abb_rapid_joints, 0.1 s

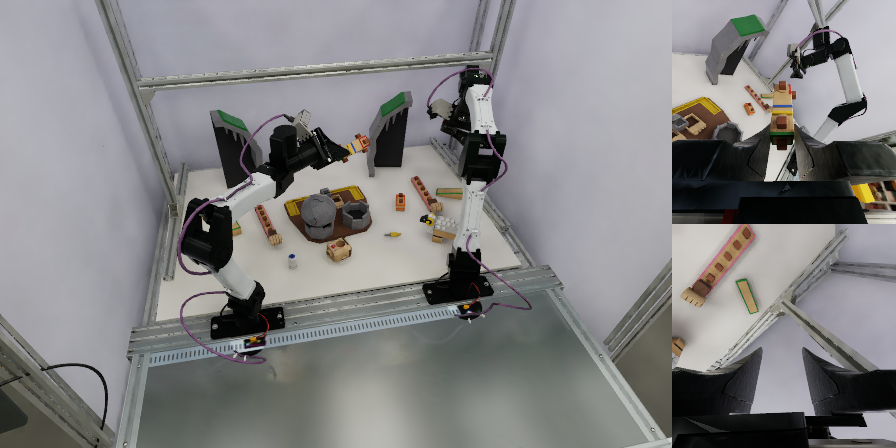R joints -16 117 133 -80 -1 -74, 432 -460 252, 43 -9 -90, 76 -50 41, 60. L joints -38 71 60 11 20 -42, 286 -9 339, 55 -83 -2, -61 -42 67, 31. Camera -687 178 999, 72 -13 -69, -18 -98 0
T_ROB_R: MoveAbsJ [-15.6,116.7,132.7,-79.8,-1.3,-74.2], vmax, fine, tool0;
T_ROB_R: g_MoveTo 59.7;
T_ROB_L: MoveAbsJ [-37.7,71.5,59.8,11.3,19.7,-42.0], vmax, fine, tool0;
T_ROB_L: g_MoveTo 31.2;

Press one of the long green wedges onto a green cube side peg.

T_ROB_R: MoveAbsJ [-12.7,123.9,134.2,-82.7,3.6,-72.3], vmax, fine, tool0;
T_ROB_R: g_MoveTo 59.8;
T_ROB_L: g_MoveTo 0.0;
